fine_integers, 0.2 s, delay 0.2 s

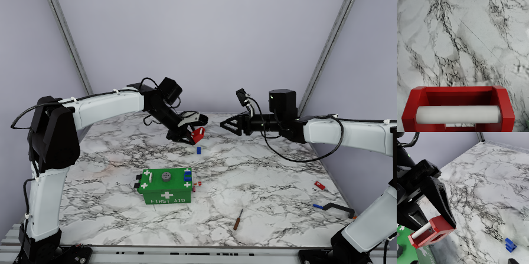R 359 -101 235, 34 89 -28, 81 -44 -40, 61. L 348 16 169, 1 -66 -75, -97 16 -16, 37. Camera -175 -1 643, 76 0 -65, 1 -100 1
35867,-10058,23529,-18459,-7571,-10213,6076,34830,1590,16866,16160,-20294,7773,3679

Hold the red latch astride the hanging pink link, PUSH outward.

33748,-7439,21695,-16241,-11334,-11941,6030,34199,2103,16684,15998,-20024,7324,0
